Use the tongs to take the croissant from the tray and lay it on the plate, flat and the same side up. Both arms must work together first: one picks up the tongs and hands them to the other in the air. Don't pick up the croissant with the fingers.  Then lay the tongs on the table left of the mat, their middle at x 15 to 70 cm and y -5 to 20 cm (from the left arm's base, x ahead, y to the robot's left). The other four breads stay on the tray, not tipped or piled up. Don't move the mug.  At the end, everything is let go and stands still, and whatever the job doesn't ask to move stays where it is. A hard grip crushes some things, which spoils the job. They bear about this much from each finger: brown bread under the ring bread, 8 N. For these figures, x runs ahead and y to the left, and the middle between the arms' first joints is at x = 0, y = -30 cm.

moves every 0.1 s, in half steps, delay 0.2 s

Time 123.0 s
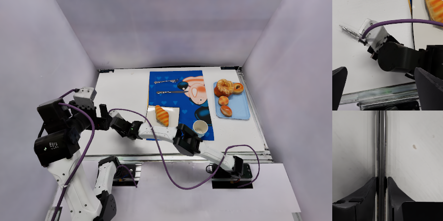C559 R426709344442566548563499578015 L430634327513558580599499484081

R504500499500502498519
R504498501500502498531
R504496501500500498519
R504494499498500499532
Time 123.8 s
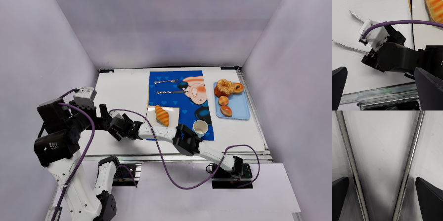C559 R427711344444567548564498577084 L430634327513558580599499484081

R506438490
R513406485
R512404489
R504396493502500508500
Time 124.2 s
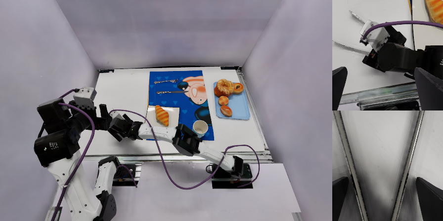C559 R428713344445569548564497577084 L430634327513558580599499484081

R497400495503500512500
R495408497503500512500
R493414496503500512500
R493414496503500512500
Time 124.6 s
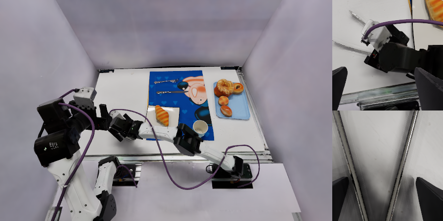C559 R430711343447571547564496577084 L430634327513558580599499484081

R491416496503500514500
R489426498503500514500
R489448498502500510500
R493482498
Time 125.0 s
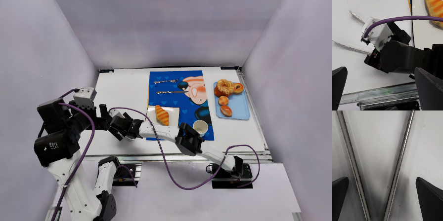C559 R430704343446569548564497577084 L430634327513558580599499484081

R495512497
R499524496
R497522497
R497524497
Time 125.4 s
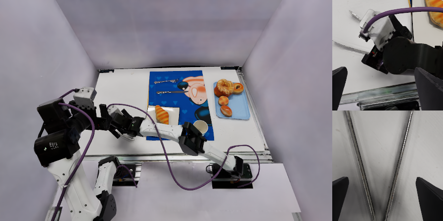C559 R429697343443566549564499577084 L430634327513558580599499484081

R498524499
R500526500
R502526500
R502518500
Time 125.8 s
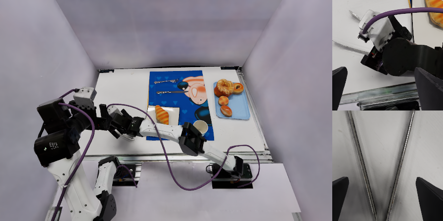C559 R428697343443566549564499577084 L430634327513558580599499484081

R502508500
R500502500
hold
hold
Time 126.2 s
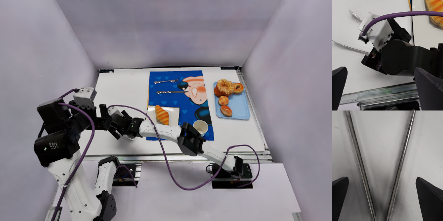C559 R429700343444567548564498577084 L430634327513558580599499484081

R515490501
R531482501
R554466495
R567426494
R561374496504500518500
R551346500508500525500
R551354498508500525500
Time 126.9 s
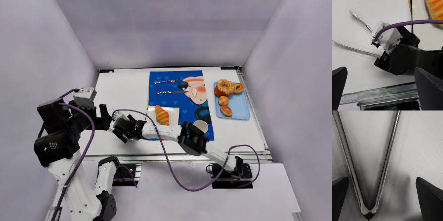C559 R439707340452575546564494577084 L430634327513558580599499484081

R558380494505498519500
R545422499503498512500
R528452504502498508500
R510466508502498508500
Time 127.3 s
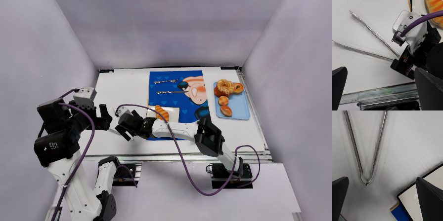C559 R447690337446569548564497577084 L430634327513558580599499484081

R508478508
R508476506
R506474507501498506500
R504472507501498506500
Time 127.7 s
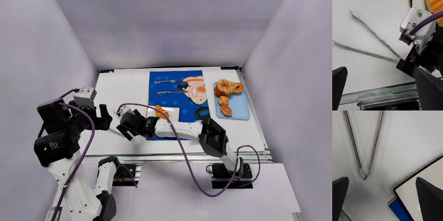C559 R449688337446569548564497577084 L430634327513558580599499484081

R501470504502498508500
R498476500501498506500
R498488499
R497502497
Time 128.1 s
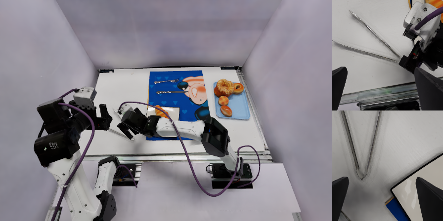C559 R450685338444567549564498576084 L430634327513558580599499484081

R500510498
R500510498
R500510500
R500510500
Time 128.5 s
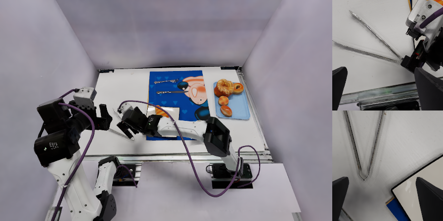C559 R450684338443566548564499577084 L430634327513558580599499484081

R500510500
R500510500
R500510500
R500510500
R500510500
R500508500
R500508502
R500508502
R500506500
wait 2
R499494502
R499496502
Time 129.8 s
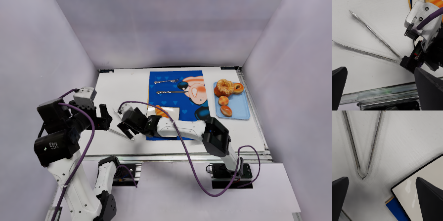C559 R450685338444568548564498577084 L430634327513558580599499484081

hold
hold
hold
hold
